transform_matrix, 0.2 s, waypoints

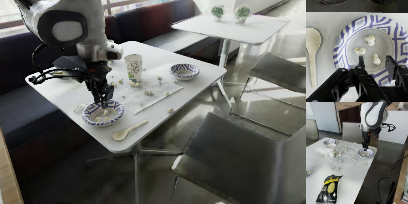R 426 25 75, -3 2 -100, -15 99 3, 39. Camera 218 -531 473, 51 64 -58, 78 -63 -2
matrix: -0.988 -0.154 -0.031 0.426 -0.154 0.988 0.025 0.025 0.027 0.029 -0.999 0.075; gripper: 0.039

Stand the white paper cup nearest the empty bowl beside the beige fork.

matrix: -0.978 0.139 -0.156 0.485 0.099 0.965 0.243 0.040 0.184 0.222 -0.957 0.084; gripper: 0.080
